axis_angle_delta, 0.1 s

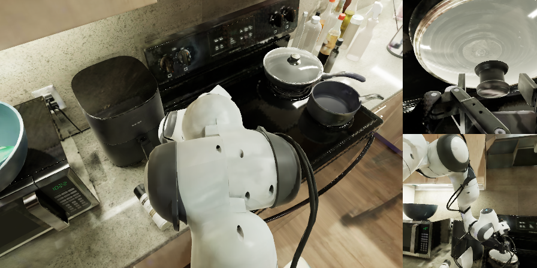R 706 -256 109, 58 -21 -78, 34 94 0, 66. Camera 86 18 883, 55 -23 -80, -39 -92 0

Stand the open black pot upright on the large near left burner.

position: 0.4 -0.4 0.4; rotation: 0.01 -0.82 -0.57 0.9; gripper: 6.6
